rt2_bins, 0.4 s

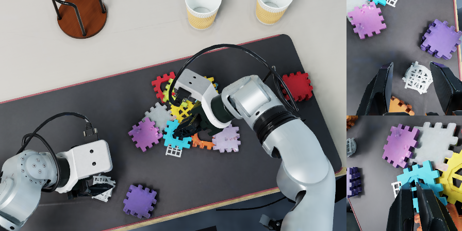R 328 -64 28, -2 70 -72, 66 -53 -53, 7. L 265 81 66, 3 -60 -80, -100 -5 -1, 43. Camera 58 1 929, 32 -6 -95, -19 -98 0

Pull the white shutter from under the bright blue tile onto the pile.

0 128 128 128 129 128 129 235 132 106 125 123 125 185 118
